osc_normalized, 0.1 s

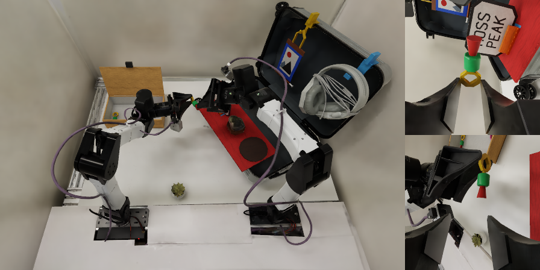R 347 -25 289, 43 74 -52, 28 -65 -70, 54. L 418 36 239, 21 -98 -3, -25 -2 -97, 29. Camera -180 5 950, 52 -2 -86, -2 -100 2

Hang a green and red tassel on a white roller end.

[0.013, -0.001, 0.005, -0.002, -0.008, -0.004, -0.25, -0.012, -0.007, 0.006, -0.001, -0.029, -0.010, 1.00]
